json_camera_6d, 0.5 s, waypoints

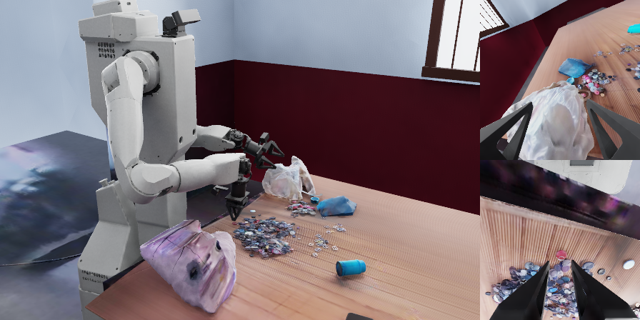R -18 218 1862, -10 94 32, 34 -27 90, 38. L 165 3 2090, 88 44 -20, -45 58 -68, 89. Camera 880, 0 -94 -34
{"right": {"position": [-0.018, 0.218, 1.862], "rotation": [-0.936, -0.197, 0.290, 0.336, -0.266, 0.903], "gripper": 0.038}, "left": {"position": [0.165, 0.003, 2.090], "rotation": [0.184, -0.684, -0.706, -0.445, 0.582, -0.680], "gripper": 0.089}}

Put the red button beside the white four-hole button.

{"right": {"position": [-0.022, 0.240, 1.870], "rotation": [-0.933, -0.207, 0.294, 0.342, -0.257, 0.904], "gripper": 0.038}, "left": {"position": [0.165, 0.003, 2.090], "rotation": [0.184, -0.684, -0.706, -0.446, 0.582, -0.680], "gripper": 0.089}}
